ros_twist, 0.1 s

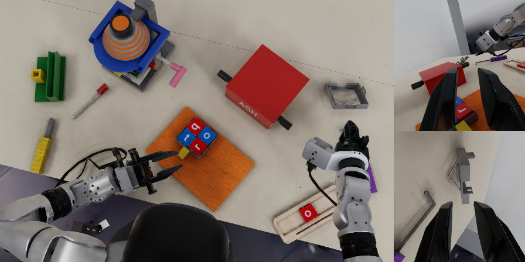R 354 -296 73, 86 -1 -51, 51 5 86, 23. L 205 41 117, 46 -85 25, -82 -51 -26, 21. Camera 85 -28 911, 23 5 -97, 21 -98 0

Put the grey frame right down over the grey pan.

right_twist: {linear: {x: 0.033, y: 0.000, z: -0.013}, angular: {x: -0.08, y: -0.03, z: 0.06}}
right_gripper: {position: 0.022}
left_twist: {linear: {x: 0.000, y: 0.000, z: 0.000}, angular: {x: 0.00, y: 0.00, z: 0.00}}
left_gripper: {position: 0.021}
